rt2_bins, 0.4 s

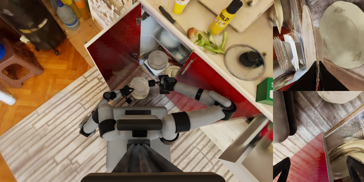R 305 -170 329, 0 0 -100, 100 4 0, 89. L 348 53 130, 39 -75 -54, -25 48 -84, 4. Camera -42 13 1354, 29 1 -96, 2 -100 0

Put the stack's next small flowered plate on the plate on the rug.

0 128 128 128 128 128 128 2 127 128 117 130 129 124 255
